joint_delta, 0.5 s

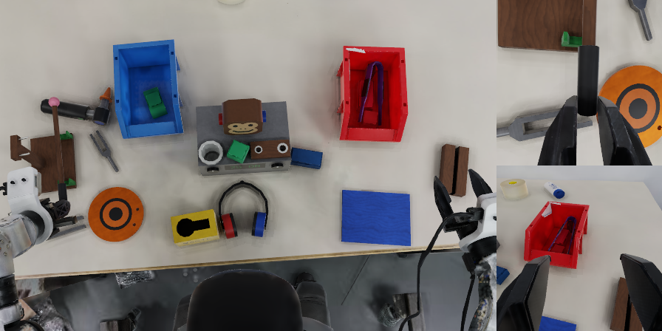R joints 17 -51 -55 -20 59 39 30, 258 -328 182, 95 16 -26, 16 -99 -2, 52. L joints -11 80 18 11 -87 76 2, 251 333 62, 44 -11 -89, 15 -97 20, 14. Camera 89 -1 922, 26 0 -97, -2 -100 0

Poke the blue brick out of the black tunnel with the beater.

R500500500500500500500501 L479478412530586442415486
